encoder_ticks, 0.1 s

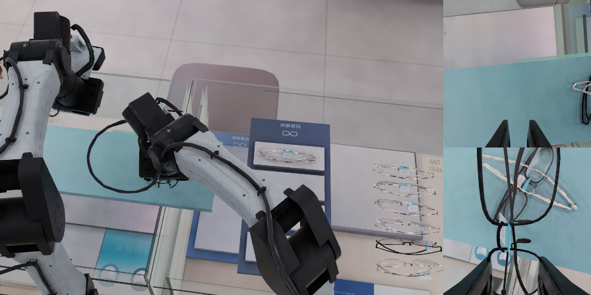R joints 54 118 103 -52 6 37, 304 154 125, 31 25 -92, 29 -94 -16, 36. L joints 17 97 90 -63 6 16, 374 327 188, 37 0 -93, 0 -100 0, 16. Camera -155 -65 976, 52 12 -84, 22 -98 0
2661,3391,3221,1453,2115,2472,36,2246,3147,3077,1330,2120,2231,16

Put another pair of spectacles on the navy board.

2653,3391,3213,1445,2114,2445,30,2246,3147,3078,1330,2120,2231,16
